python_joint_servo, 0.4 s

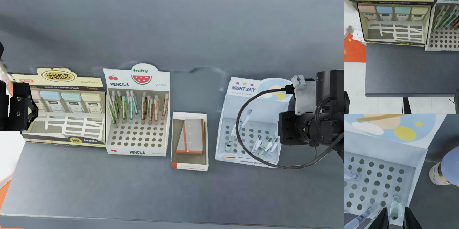R joints -1 81 54 -29 -6 -4, 363 -242 135, 56 9 -82, 9 -99 -5, 18. L joints 12 76 98 -83 7 11, 276 287 324, 49 -2 -87, -1 -100 1, 98. Camera 10 16 706, 56 0 -83, 0 -100 0
right.servo_j([-0.025, 1.422, 0.947, -0.498, -0.112, -0.075])
right.gripper.move(0.018)
left.servo_j([0.213, 1.333, 1.713, -1.455, 0.120, 0.185])
left.gripper.move(0.098)

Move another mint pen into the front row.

right.servo_j([-0.023, 1.428, 0.948, -0.497, -0.111, -0.072])
right.gripper.move(0.015)
